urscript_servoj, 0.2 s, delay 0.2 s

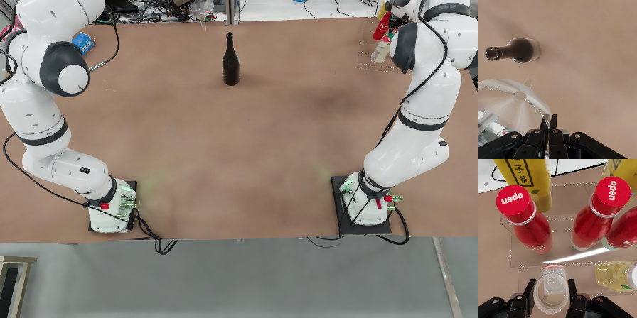R joints 15 24 -36 -109 29 147 -23, 676 -736 217, 33 -8 -94, -23 -97 0, 42. L joints -19 20 -19 -75 11 99 108, 585 170 421, 12 1 -99, -56 82 -5, 5. Camera -304 -4 1158, 37 -1 -93, -3 -100 -1
servoj([0.2681, 0.4184, -0.6197, -1.9031, 0.5058, 2.5690, -0.4083]) # right
rq_move(138) # right
servoj([-0.3302, 0.3451, -0.3391, -1.3115, 0.1990, 1.7282, 1.8924]) # left
rq_move(242) # left

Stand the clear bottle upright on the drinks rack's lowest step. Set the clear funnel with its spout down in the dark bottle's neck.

rq_move(251) # right
servoj([-0.4429, 0.3517, -0.3472, -1.3303, 0.3770, 1.8321, 1.8006]) # left
rq_move(255) # left
